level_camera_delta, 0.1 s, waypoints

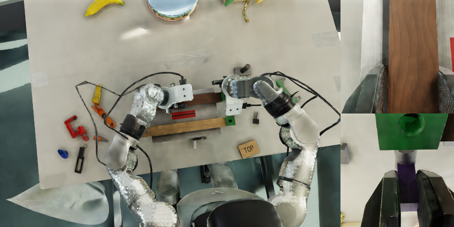R 179 736 219, -5 94 34, -99 -1 -11, 12. L 49 755 161, 64 76 7, 11 0 -99, 30. Camera 833, 0 99 16, 100 0 0

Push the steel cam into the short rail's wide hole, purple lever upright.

R501499488500500500488 L500500500500500500470
